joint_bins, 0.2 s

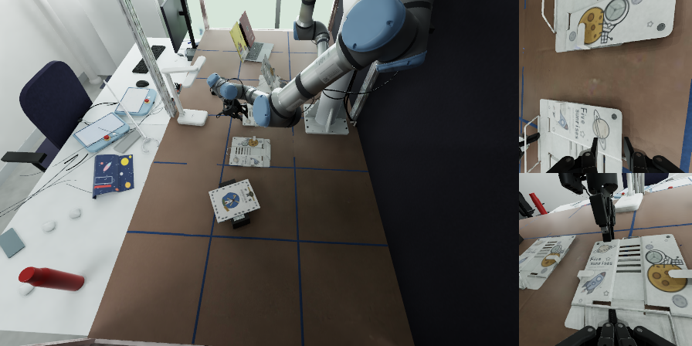R joints 1 -63 89 -42 48 69, 313 -14 25, 68 36 -64, 25 -93 -26, 0. L joints -41 -157 -44 -91 -142 -143, 513 41 31, -47 -3 -88, 88 7 -47, 40. Camera 375 1096 1008, 2 -55 -84, -100 -3 0

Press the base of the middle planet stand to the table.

128 128 127 129 128 128 0 128 128 128 128 128 128 116
